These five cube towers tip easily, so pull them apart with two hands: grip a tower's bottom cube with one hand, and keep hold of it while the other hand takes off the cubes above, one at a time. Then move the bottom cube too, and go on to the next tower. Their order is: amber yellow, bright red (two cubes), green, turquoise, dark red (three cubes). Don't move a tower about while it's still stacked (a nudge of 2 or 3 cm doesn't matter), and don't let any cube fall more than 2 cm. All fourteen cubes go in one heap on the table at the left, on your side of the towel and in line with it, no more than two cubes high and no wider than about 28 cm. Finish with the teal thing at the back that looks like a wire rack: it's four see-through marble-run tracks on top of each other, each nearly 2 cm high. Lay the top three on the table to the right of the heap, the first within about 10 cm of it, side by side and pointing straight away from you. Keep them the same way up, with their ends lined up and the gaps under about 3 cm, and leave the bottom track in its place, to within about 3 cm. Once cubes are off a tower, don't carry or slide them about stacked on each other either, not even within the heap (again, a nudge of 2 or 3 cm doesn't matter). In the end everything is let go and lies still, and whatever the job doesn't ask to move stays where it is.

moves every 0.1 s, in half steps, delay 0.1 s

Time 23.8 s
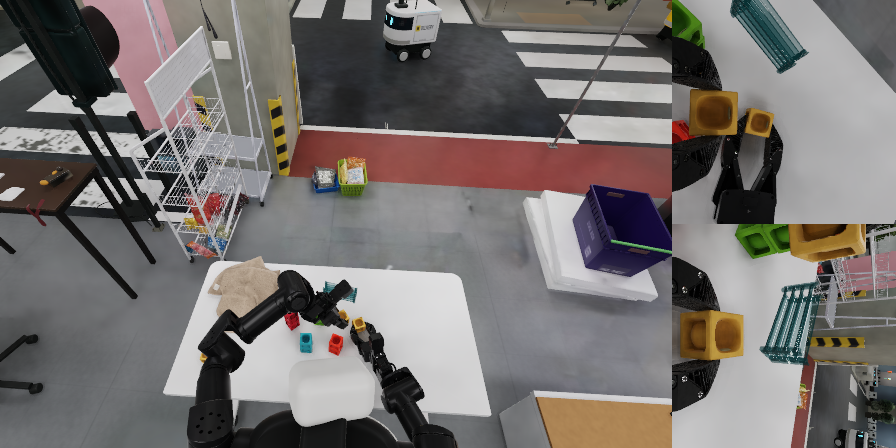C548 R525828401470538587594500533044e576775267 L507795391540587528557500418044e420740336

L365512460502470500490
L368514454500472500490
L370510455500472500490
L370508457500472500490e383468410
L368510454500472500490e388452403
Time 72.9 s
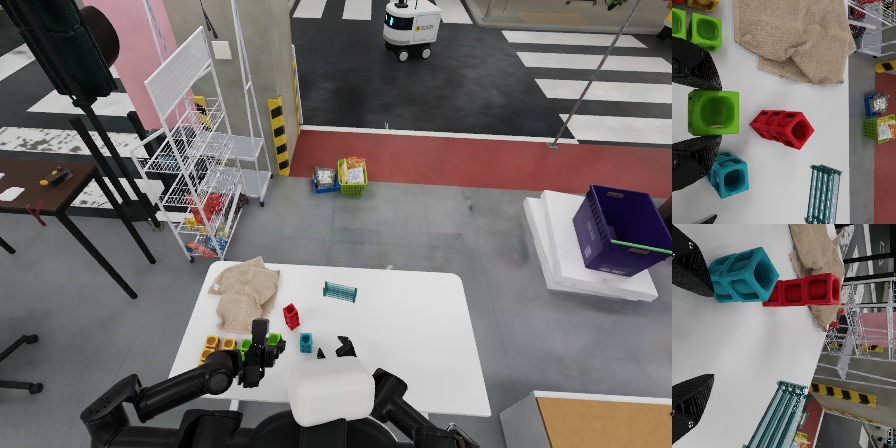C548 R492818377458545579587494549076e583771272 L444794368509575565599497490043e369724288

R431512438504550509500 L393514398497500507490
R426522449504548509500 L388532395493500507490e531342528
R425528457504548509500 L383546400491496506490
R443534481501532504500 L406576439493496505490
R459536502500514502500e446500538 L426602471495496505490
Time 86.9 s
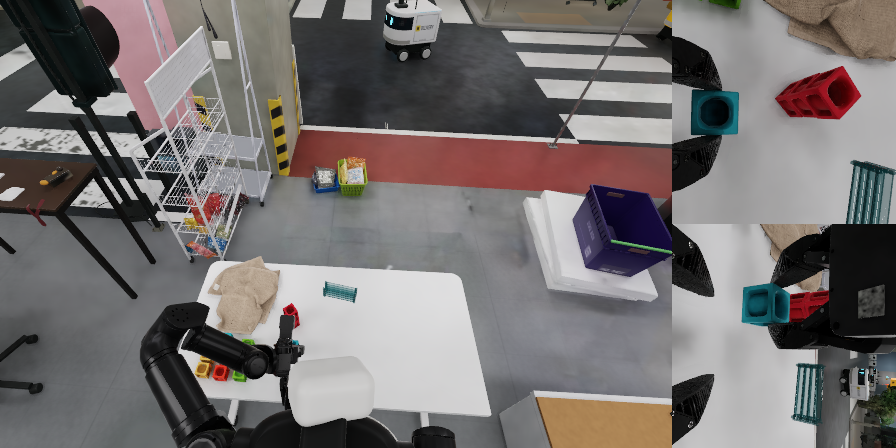C548 R469820357498538593600500502076e553778272 L458811370502587550600501494044e391701330

R496502597502454498500 L370470477500500498490e374490339
R498496607504450499500 L370470479e379536295
R498498607502450498500 L398470490
R505496568502472498500 L433476497505496495490
R514494531502494498500 L472482509505498493490e496628381
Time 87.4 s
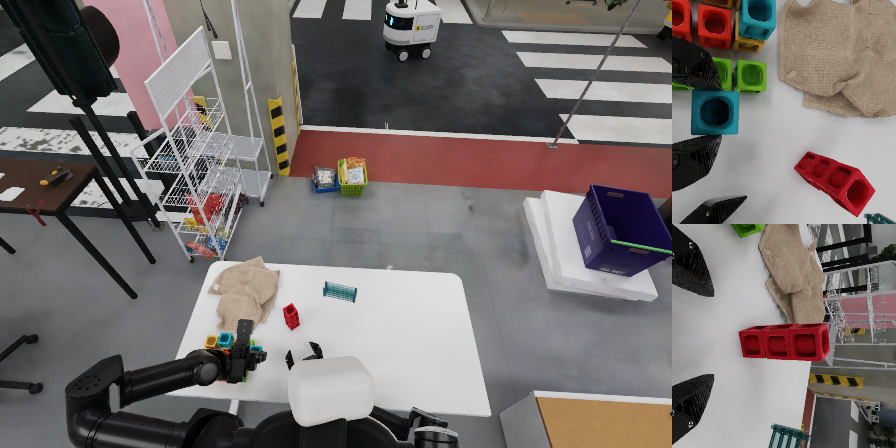C548 R466821378461538584591501542076e568773288 L428806362502588548600502491044e366707289

R491508535500478500500 L432474505505496495490
R484512574500456498500 L385468496
R499512587503468496500 L360478497506494499490
R499512571502486498500 L361488502506494499490
R490512529500494500500 L395526514
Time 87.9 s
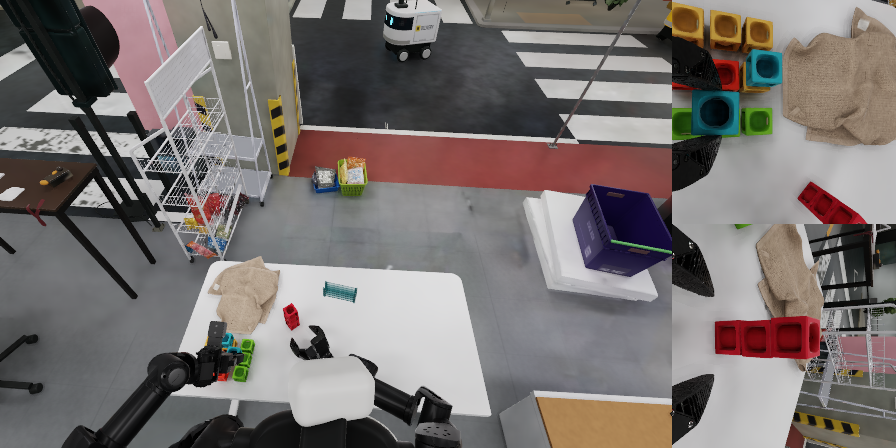C548 R463823391442537573578500562076e570769299 L407803360505587549600499490044e368729261

R500504512 L431556531
R501500504 L473562525
R502500502 L490550520
L499524514500502500514
L500506508500502500509
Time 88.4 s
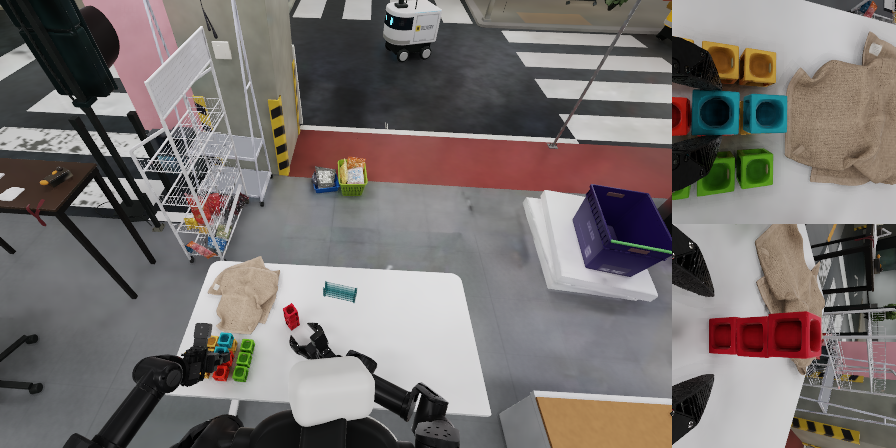C548 R462824394441537572577500563076e568768301 L394814364504587550600499493044e369730260

L501496506502500500507
L498494508
L499494506
L501494506
L499494506
L499494504
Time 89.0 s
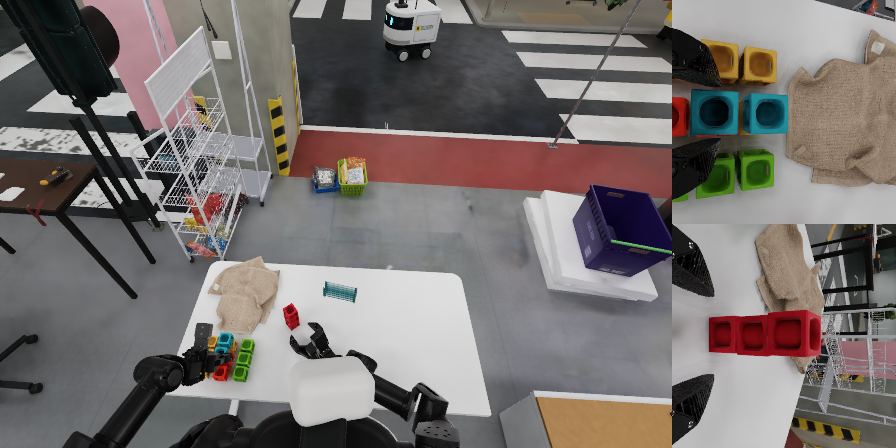C548 R462824394441537572577500563076e568768301 L394815365504587550600499492052e368730261

L499496504
hold
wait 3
R479514524500498500495 L503476494500500500505
R458526547500498500495 L508450489500500500505
R455522552500500498492 L542434514502510500510
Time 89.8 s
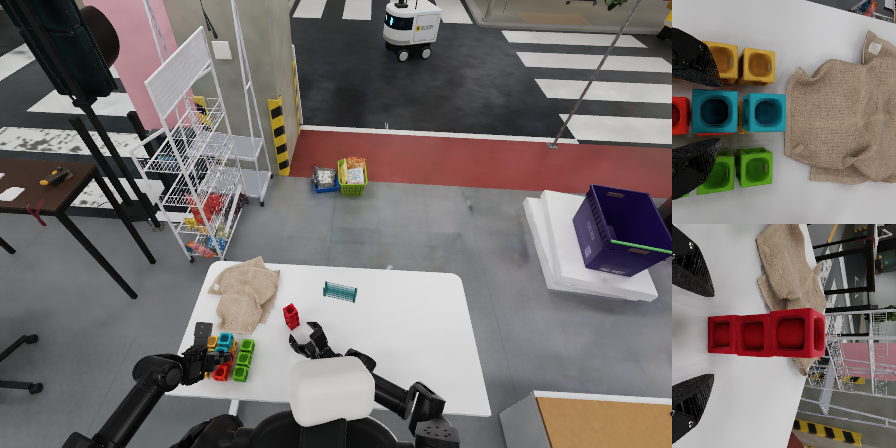C548 R460826397441538571577501564075e565768302 L395812364504587550600499492054e368728262

R465520546500500498494 L572432538502518500507
R483510527502500500494 L596442559502536502509
R494504511 L607456568502550502506
R500500502500502500488 L609464568500556502508
R496498499500500500489 L605468567499556504506
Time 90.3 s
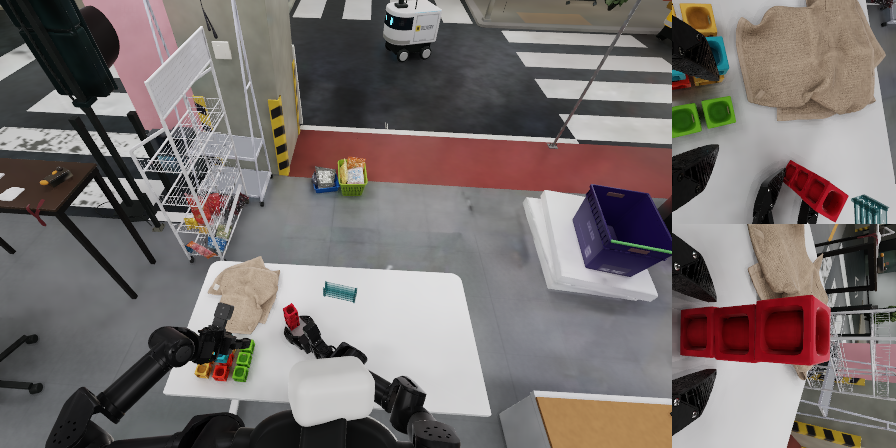C548 R455829404441537571577500564067e553767306 L417797376519586547594498465065e366715281

R496496497500500500484 L601472566499554506508
R501498496500500500489e509494508 L602474564499554506506
R503496494500500500487e512494511 L600482562499550504507
R505498497500500498491 L597484566502546502505
R500498498500500500487 L569506546502528502500
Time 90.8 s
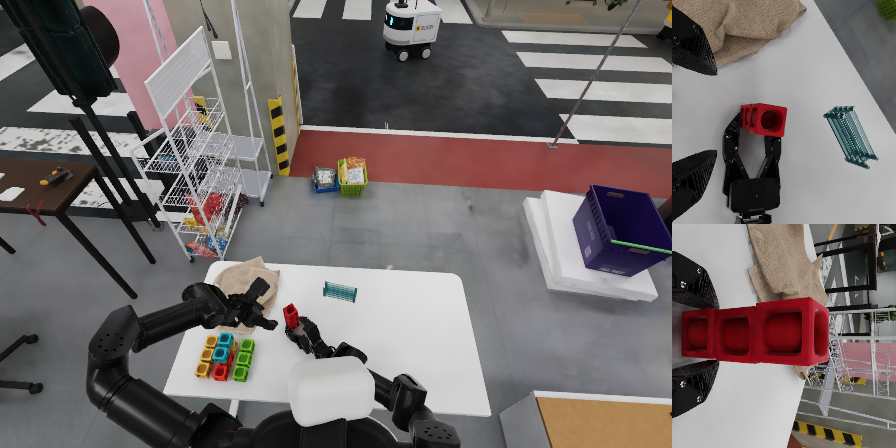C548 R455829403441537571577500564048e554766307 L445790392538586533567499426075e378686314

R498500498500500500490 L543522533502514502500
R500500500500500500493 L517522509
R500500500500500500493 L505508505
R500502500500500500493
hold
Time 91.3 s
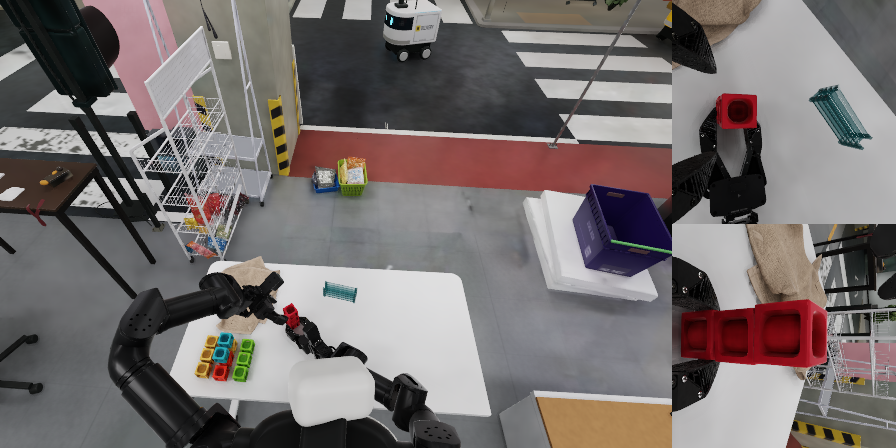C548 R455828403441537572577500564044e554766307 L452793398540586530560500420077e386684324

hold
hold
L516526513500500500489
L530554524500500500489
L530562522498500502483
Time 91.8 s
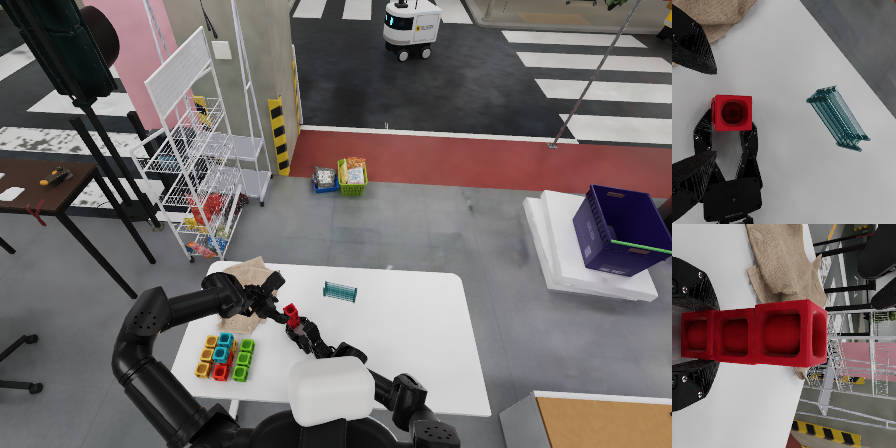C548 R455829403441537572577500564044e554766307 L454795400541586530560500420073e388686326

L525554519498498502487
L514528513500498500469
L504512501500500500474
L500500500500500500481
L498500500500500500492
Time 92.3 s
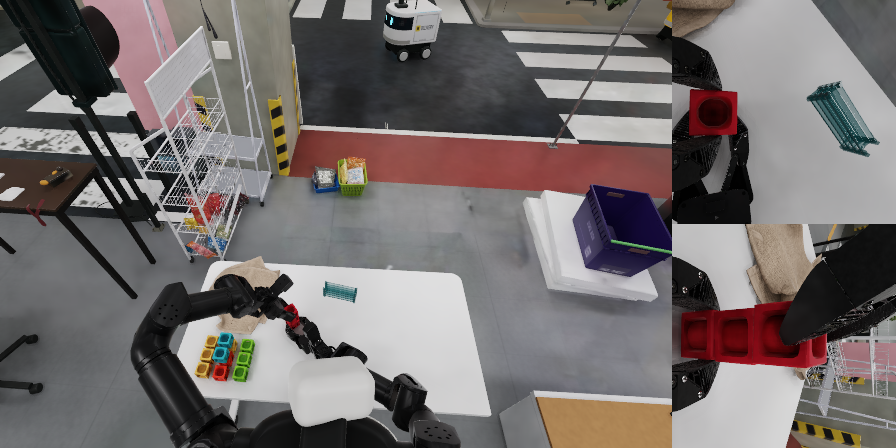C548 R455829403441537572577500564044e554766307 L459804403540587530560500420044e394690332

L498500500500500500492
L498500500500500500492
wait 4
L484482489500490500477
L468464477500480500490
L444462463500462500490
L428470451500450500490
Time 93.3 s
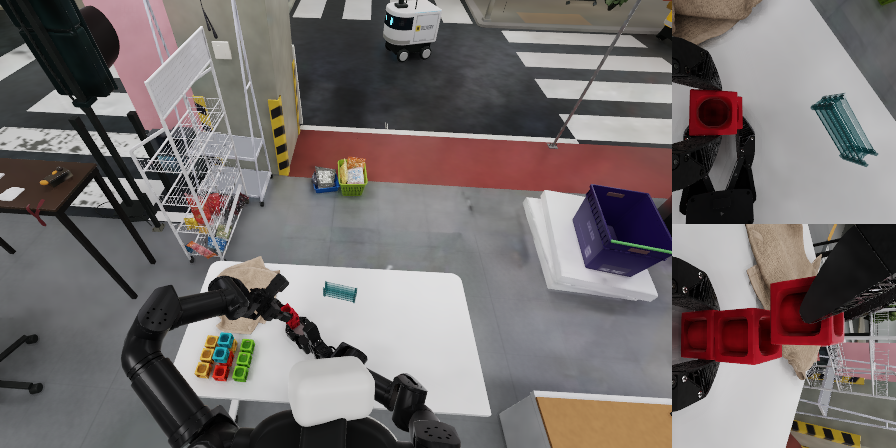C548 R454829403441537572577500564044e554766307 L453799400536587535569501427043e388689327

L418486439498446498490
L418496439498446498490
L418504439498446498490
L420504442500448498490
L418518441500452498490
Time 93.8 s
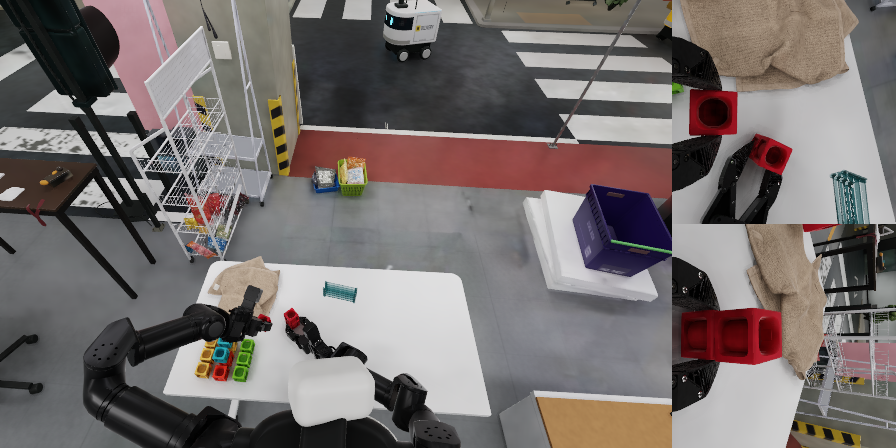C548 R454829403441537572577500564044e554766307 L431797387515587548595501468043e372695307

L417530443499454496490
L435558459499474496490
L451578478500492498490
L467576490
L483566495
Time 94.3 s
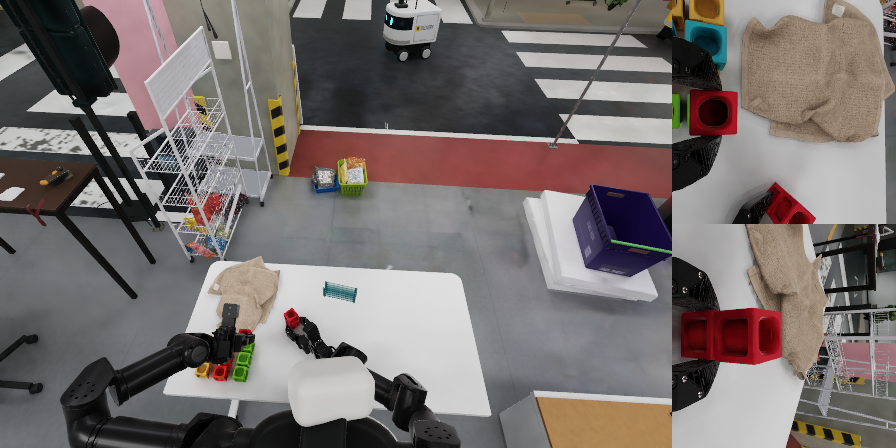C548 R454829403441537572577500564044e554766307 L415808379505586551600499492043e365707291

L494534499498500502514
L495516493498500502509
L498504498498500500507
L498504498
L498502500
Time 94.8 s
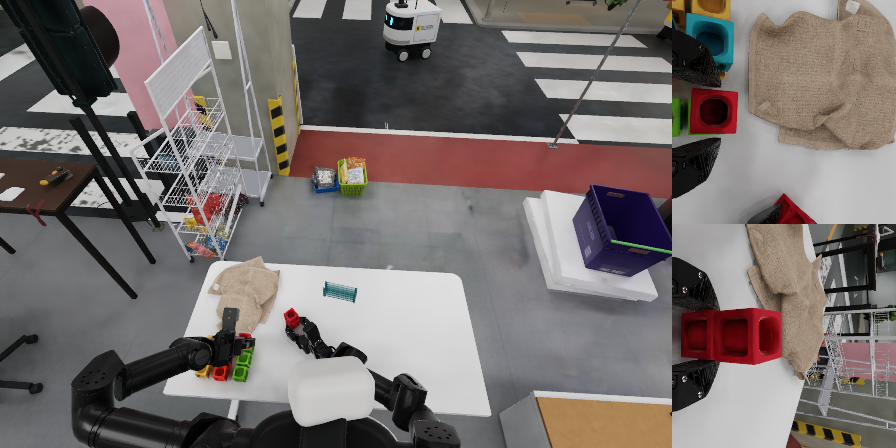C548 R454829403441537572577500564044e554766307 L414814378504586550600499492051e366706295

L498502500
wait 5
L505474495500500500506
L510448490500500500506
L547436519504514499511
L575440543504526499509
L585456555502544500511
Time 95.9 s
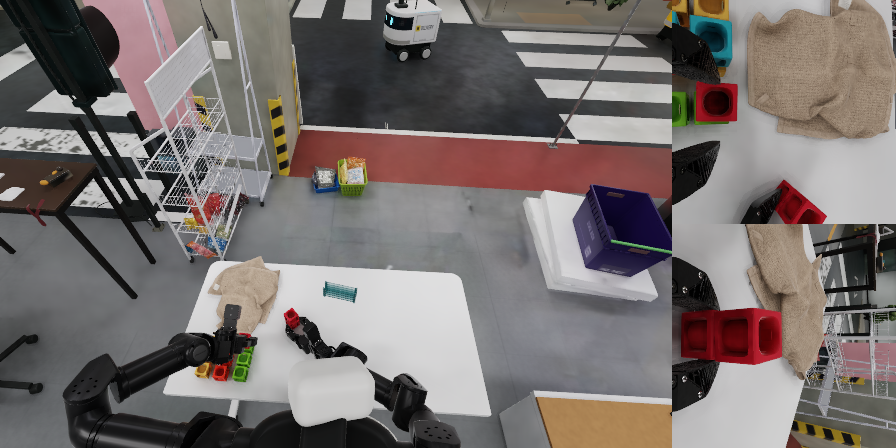C548 R454829403441537572577500564044e554766307 L419807378507587549599499486059e366705294

L585470557502556500508
L576480558504558503510
L579484556502558502507
L578492558502556502508
L580494560502556502506
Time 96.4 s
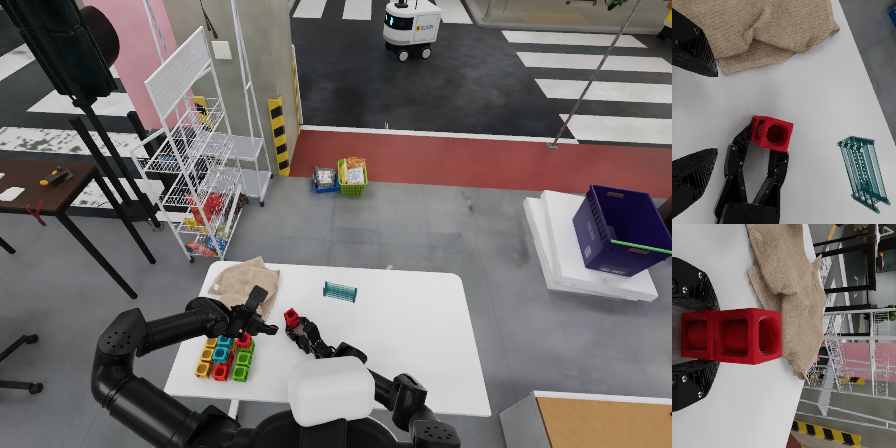C548 R454829403441537572577500564044e554766307 L441801391531586540581499441072e378691316

L563512545502540502500
L542524537502524502500
L520522514500512500500
L507506507
hold
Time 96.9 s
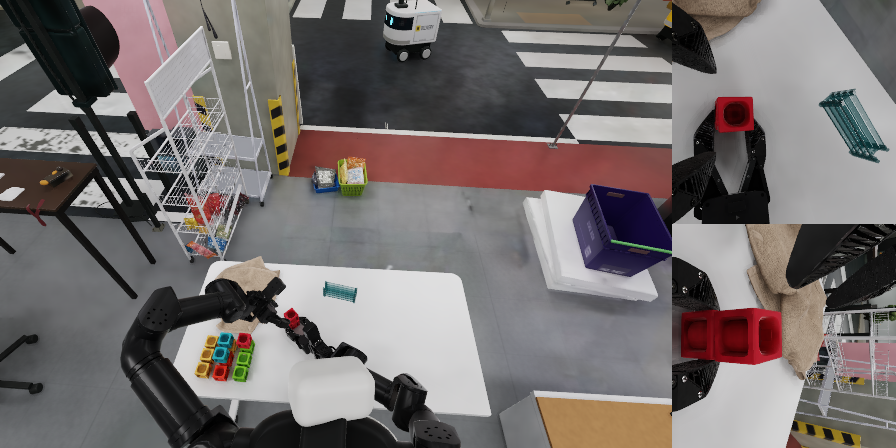C548 R454829403441537572577500564044e554766307 L452804400539587531562500422077e390689329

hold
hold
L514526511500494500489
L527554519500490500489
L530560516500492502483
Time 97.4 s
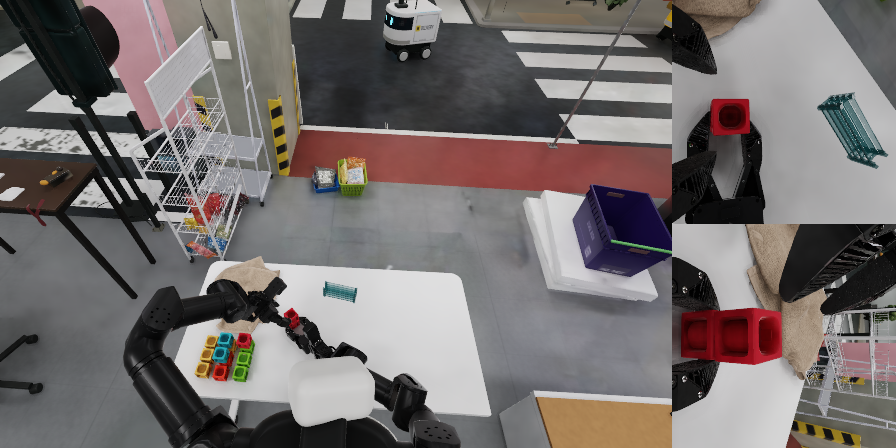C548 R454829403441537572577500564044e554766307 L454807401539586533565500424073e391691330

L524550513500492500487
L517526509500496500469
L506510501500498500474
L502498502500500500480
L500500500500500500492
